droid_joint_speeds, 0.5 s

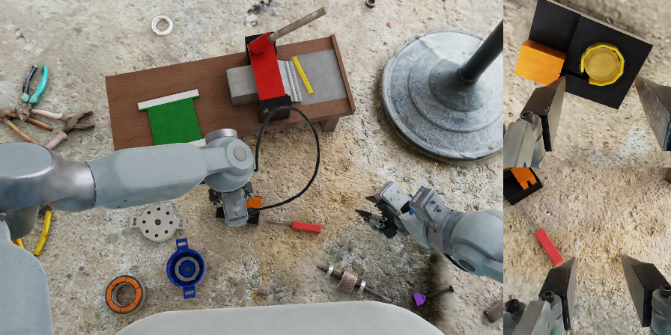R joints -52 11 -33 112 50 -14 0, 320 -238 187, 40 41 -82, 71 -70 0, 35. L joints 4 -69 79 -79 34 -7 58, 369 37 70, 1 0 -100, -16 99 0, 51. Camera 104 7 1197, 29 -2 -96, -5 -100 0

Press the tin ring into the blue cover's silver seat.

[0.00, 0.00, 0.00, 0.00, 0.00, 0.00, 0.00, 0.64, 0.04, -0.04, 0.02, 0.10, 0.03, -0.02, -0.06, 0.50]
